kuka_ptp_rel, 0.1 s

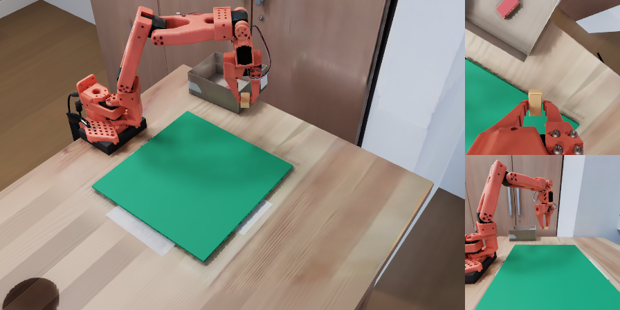R joints -41 23 -24 88 -2, 192 161 85, 4 1 -100, 81 58 4, 14. Camera 620 -437 671, -44 56 -71, 79 61 -1

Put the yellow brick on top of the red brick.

PTP_REL {A1 -1.31, A2 -0.11, A3 -0.11, A4 0.05, A5 -0.25}
GRIP(0.0)
